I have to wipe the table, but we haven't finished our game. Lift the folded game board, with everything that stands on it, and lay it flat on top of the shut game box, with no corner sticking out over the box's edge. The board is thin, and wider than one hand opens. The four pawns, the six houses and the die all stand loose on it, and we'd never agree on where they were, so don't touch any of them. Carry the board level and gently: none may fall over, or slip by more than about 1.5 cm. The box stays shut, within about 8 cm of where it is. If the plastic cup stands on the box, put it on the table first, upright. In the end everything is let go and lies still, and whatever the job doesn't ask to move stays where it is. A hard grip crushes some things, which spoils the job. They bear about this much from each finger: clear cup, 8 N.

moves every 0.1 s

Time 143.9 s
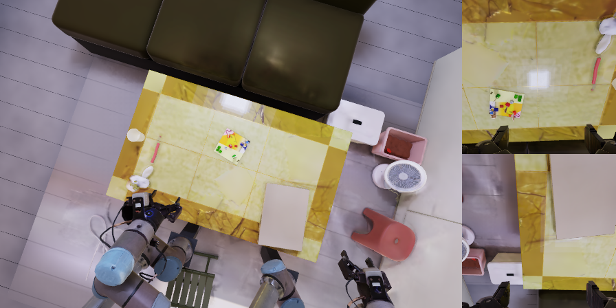C587 R616692168515587547404500529088 L441694223512589544405497532087

R492504505501496498460 L504503504499501499460
R485507511503492496460 L509507509498501498460
R469515522505483493460 L517514517495502496460
R455522531507476490490 L524519525493503495490
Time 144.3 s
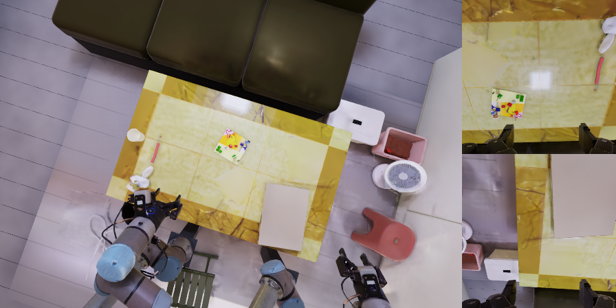C587 R612693171514586550403503523068 L443696225514589542405499532069

R441528541510468486460 L533526534490505493460
R431533547511463484460 L540531541489506491460
R424536551512460483460 L546536547487507490460
R420538552513458482460 L550539551486507489460
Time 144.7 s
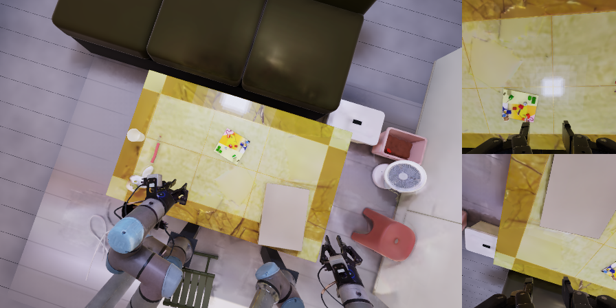C587 R600700180510580559401512500037 L451702232520592535407507536041

R418539553513457482463 L552541553485507488460
R418539553513457482476 L553541554485508488473
R417540553513456481490 L553542555485508488488
R416540553513456481492 L553542555485508488493
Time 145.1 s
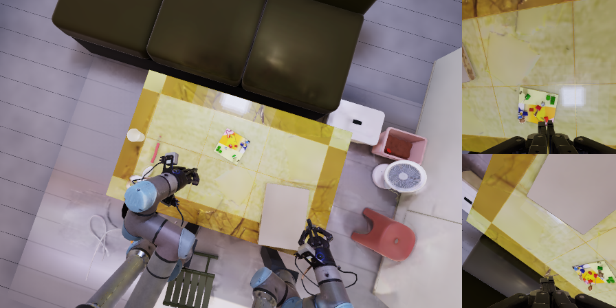C587 R578710195497572569412531464001 L465713247532593520411522540002

R416540553513456481500 L553542555485508488500
R416540553514456482500 L554542555485508488500
R416540552514457482500 L554542556485507488500
R416540552514457482500 L554543556485507488500
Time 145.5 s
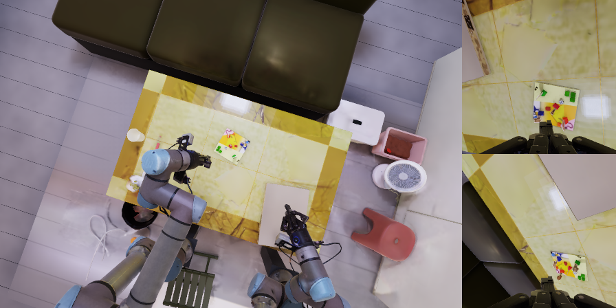C587 R561718207483566573433547442000 L476722258541591507416535542001

R416540552513457482500 L554543556485507488500
R416541551513457481500 L553543555485508488500
R416540552513456481500 L553543555484508488500
R416540552514456481500 L553543554484508488500
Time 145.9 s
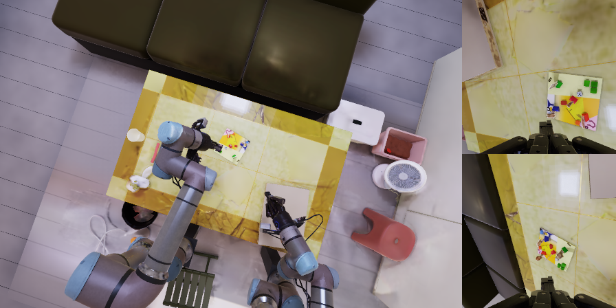C587 R539729221465562570469563429000 L491733273551586491424550542001

R417540553514456481500 L552545554485508489500
R417541553514456482500 L551546553485507489500
R417544553514456482500 L549551550486507489500
R417547552513457482500 L546556548486506490500
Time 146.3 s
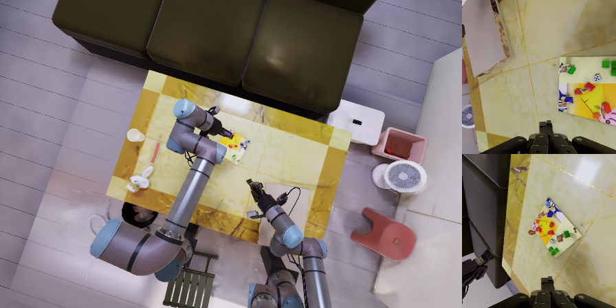C587 R519739233450561561506573432000 L503744286558579477432561539001

R419557551513457482500 L542560543488506490500
R420567550513458482500 L539564539489505491500
R426573547512461483500 L533561534490505493500
R431575543511463484500 L529557529491504494500
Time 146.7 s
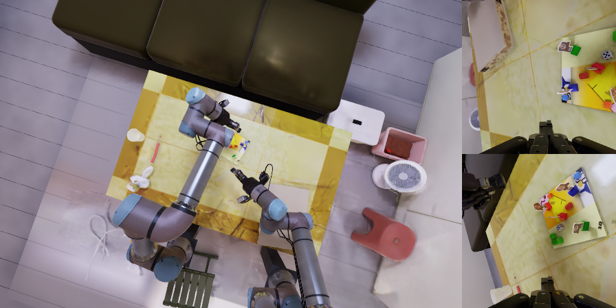C587 R500753246440564549539576448000 L513758295562571467438570536001

R443566535509470487500 L523546523493503495500
R454556528508476490500 L518538518495503496500
R469539519505484494500 L512525512496502497500
R480524512503490496500 L508516508498501498500
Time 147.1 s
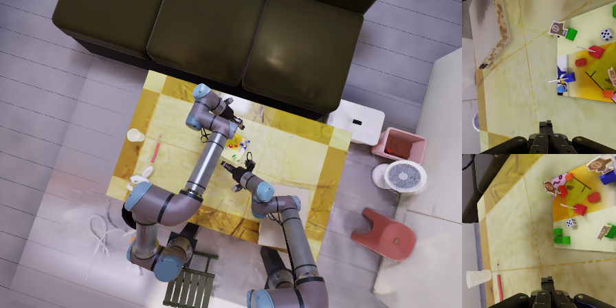C587 R489767253437567540555575463000 L517768300564568463442574534001

R489513506502494498500 L504509504
R494507503501497499500 L502505502
R497503501 L501503501
R498502501 L501502501
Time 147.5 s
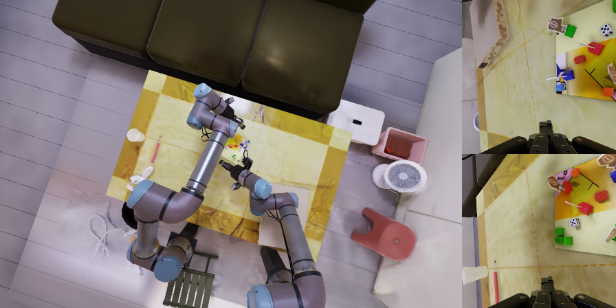C587 R487769254436567538558574466000 L518769301564567462442574533001

hold
hold
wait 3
R503508502 L498508497
R504516505 L497517494
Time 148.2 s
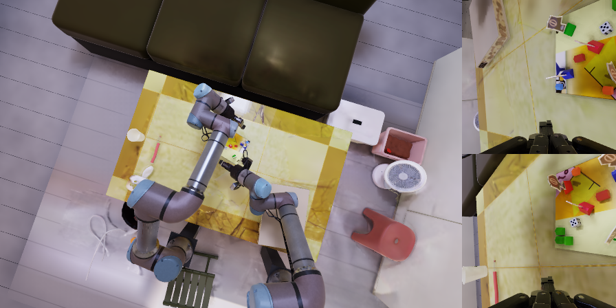C587 R486770254436567538558574466000 L518770301564567462442574534001

R506532508 L495534491500501500500
R508545511500501500500 L494548489
R508552511 L494556490
R507555510 L494559490
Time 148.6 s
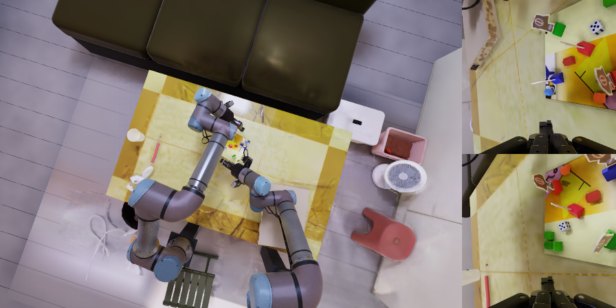C587 R487778256436567538558574466000 L517778299564567462443574534001

R505549507 L495553493
R504542505 L496545495
R503532503 L497534497
R502524502 L498526498
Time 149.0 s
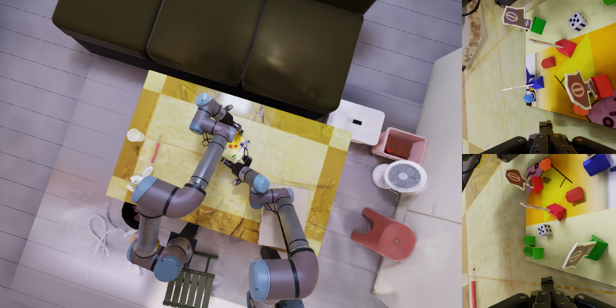C587 R488790258436567538558574466000 L517790298564567462443575534001

R502516501 L498518499
R502512501 L498513499
R502508501 L498510499
R502507501 L499508499
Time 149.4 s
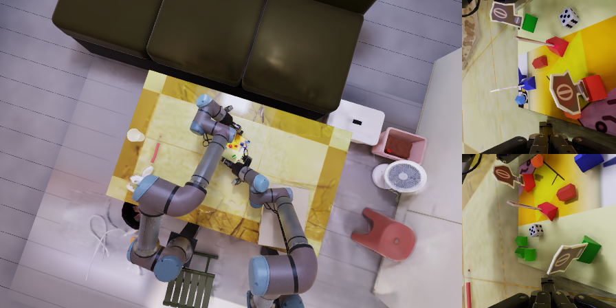C587 R488793258436567538558574466000 L516794298564567462443575534001

R501504501 L499506499
R501503500 L499504499
L499503499
L499502499
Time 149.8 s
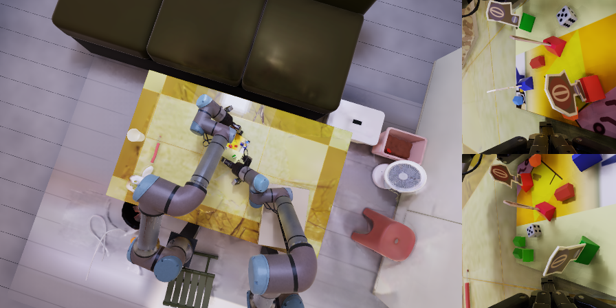C587 R489794258436567539558574466000 L516795298564567462443575534001

L499502499
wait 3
R501502500
R501502500
R501502500
R501502500
R501502500
R501502500
R500502500
R500502500
R500502500
R500502500
R501501501 L498500498
R502500502 L498499497
R503500503 L497500496
R503500504 L496500494
R503500505 L496501494
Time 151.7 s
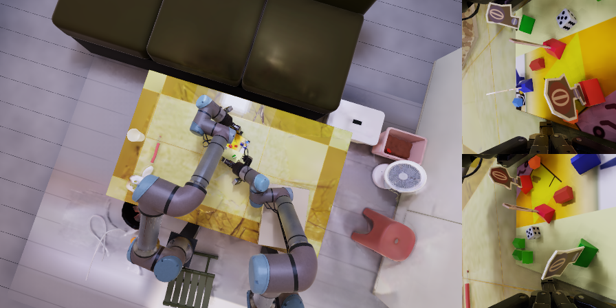C587 R489794258436567539557574466000 L516795297564567462443575534000

R503500505 L496502494
R502500505 L497502495
R502500504 L497503496
R502500503 L497503497
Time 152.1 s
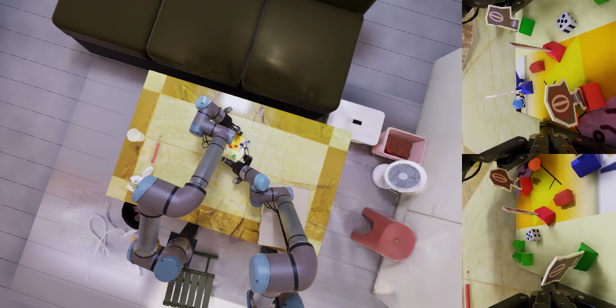C587 R489794259436567538557574466000 L516795296564567462443575535000

R503500503 L497503497
R503500503 L497503497
R503500503 L498503497
R503500503 L498503497
R503500503 L498503497
R503500503 L498503497
R503500503 L498503497
R503499503 L498502497
R503497503 L498501497
R503493503 L498497497
R503489503 L498493497
R503481503 L498486497
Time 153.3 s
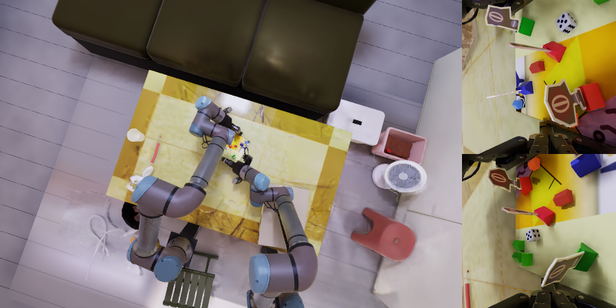C587 R489794259436567537557574465000 L515794296564567462443575535000

R503474504 L498478498
R503467504 L498471498
R503463505 L498467498
R503462505 L498466498
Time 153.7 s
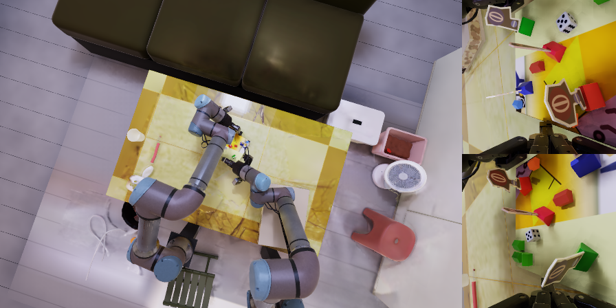C587 R489788259436567537557574465000 L515789296564567462443575535000

R503462504 L498466498
R503465504 L498470498
R503469505 L498474498
R503476505 L498480499
